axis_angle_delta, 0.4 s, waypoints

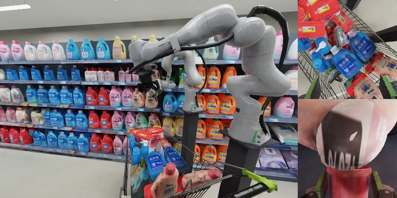R 344 -718 1218, 3 -100 1, 100 3 -1, 68. L 544 33 1252, -34 -17 -92, -79 59 18, 88. Camera 734 706 1394, -24 -94 -23, -97 25 0

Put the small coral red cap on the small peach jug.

right position: -0.3 0.1 -1.0; rotation: 0.59 -0.02 0.81 3.2; gripper: 2.9
left position: 0.0 0.1 0.0; rotation: -0.42 -0.25 -0.87 0.1; gripper: 8.7
